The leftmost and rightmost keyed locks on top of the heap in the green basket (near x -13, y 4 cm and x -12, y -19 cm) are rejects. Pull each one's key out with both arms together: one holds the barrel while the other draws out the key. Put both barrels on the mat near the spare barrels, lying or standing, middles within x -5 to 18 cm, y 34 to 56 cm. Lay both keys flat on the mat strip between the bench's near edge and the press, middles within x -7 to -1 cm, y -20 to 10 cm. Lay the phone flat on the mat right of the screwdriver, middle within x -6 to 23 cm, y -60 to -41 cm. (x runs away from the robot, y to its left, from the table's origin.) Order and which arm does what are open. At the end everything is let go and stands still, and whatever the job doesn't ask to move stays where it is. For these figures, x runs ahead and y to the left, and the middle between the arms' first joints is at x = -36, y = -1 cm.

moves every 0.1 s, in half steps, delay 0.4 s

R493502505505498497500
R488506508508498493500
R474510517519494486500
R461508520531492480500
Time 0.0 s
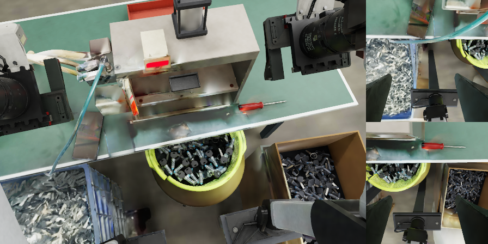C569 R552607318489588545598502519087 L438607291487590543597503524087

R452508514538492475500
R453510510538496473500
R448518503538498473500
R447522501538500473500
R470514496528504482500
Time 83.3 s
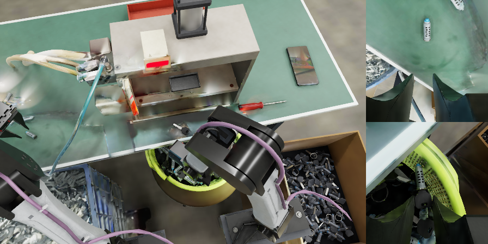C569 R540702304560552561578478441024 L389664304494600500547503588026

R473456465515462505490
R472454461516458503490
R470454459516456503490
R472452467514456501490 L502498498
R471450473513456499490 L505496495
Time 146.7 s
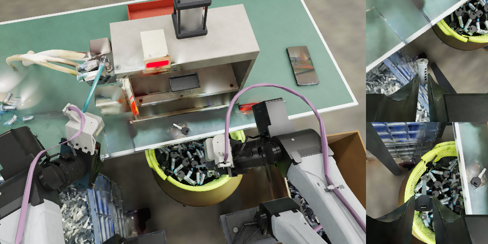C569 R515654281416554496490492599023 L450650280524580555594495467011

R498530528477524520490 L416496500488460510490
R499530535481524522490 L409498503490456510490
R500528527481522521490 L414498502490460510490
R503530517477520520490 L415508506490458508490
R504528521479520520490 L409514515490458508490
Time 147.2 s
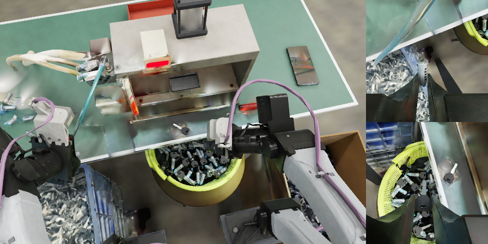C569 R514658294412547511505487599023 L437647280508584554599498487011

R504528519478520518490 L413518514491458506490
R506532511476518517490 L418530519489458504490
R506532511478518518490 L421538526489458504490
R507534514480518518490 L420546532489456502490
R506536509478516516490 L432556532488458499490
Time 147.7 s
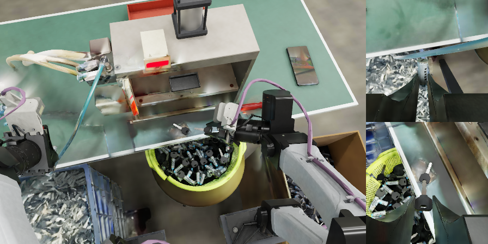C569 R515661306410537525522488597023 L422648284494586551600502508011

R505538505476516515490 L437558536490458500490
R503538503479516514490 L443562537492460500490
R503534495479512512490 L459546528492468500490
R502540492478510508490 L464548527492470500490
R500540498482510506490 L460554534495470503490
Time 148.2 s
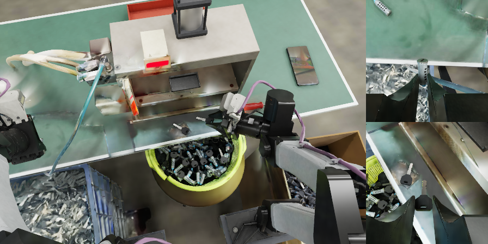C569 R517665315411529536535492593023 L409657291485588545596502529011

R498544500485510505490 L457564540495468503490
R497550493485508503490 L465572529492470500490
R496552489485506501490 L466570523493474503490
R497546487487506501490 L472556515495480505490
R497538485490504500490 L480546506495486505490
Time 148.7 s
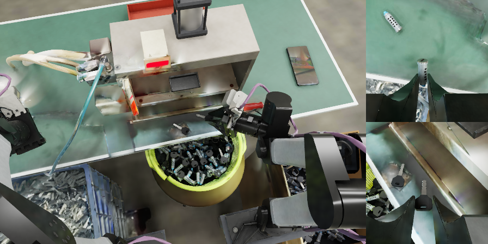C569 R517669319412525540540498591023 L402667299480589541590500544011

R497528483490502500490 L486534499495490505490
R497522483492502500490 L491532496493492505490
R497514485 L495528493493492503490
R497512483494502501490 L496526491493492503490
R496512483494502501514 L498522491493492503516
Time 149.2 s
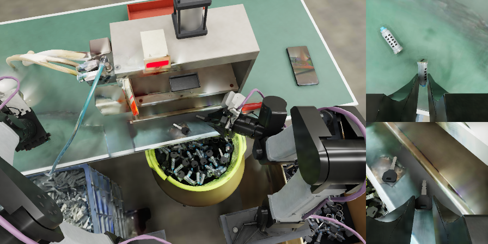C569 R517676320413525542543501590023 L398678304478589539586499551011

R497512483494502499513 L498522489491492502516
R497512483492500498511 L498522489491492502513
R497508487494500499500 L498522489491494502500
R495504493 L498518489493494503500
R497500495 L500514492495496503500
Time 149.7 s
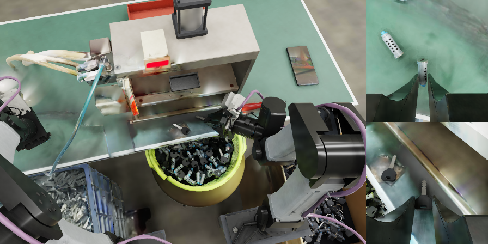C569 R517677320413525542544501590029 L397679305477589539585499552019

R499500496 L502510492
R499500496 L504508493
R499498496 L503504497
R498498498 L502504498
R501492496 L502500500
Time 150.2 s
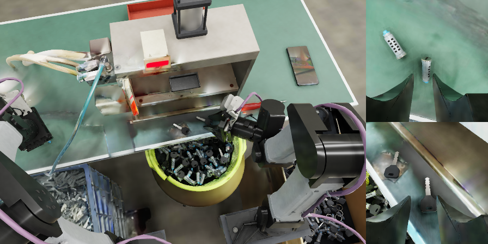C569 R517678318413526542544503590035 L397681304474590536584502554025

R501484494 L502498500
R510468490 L500486500
R518454492 L500476500
R530434492510498502500 L501454496
R541426490514498501500 L498428500
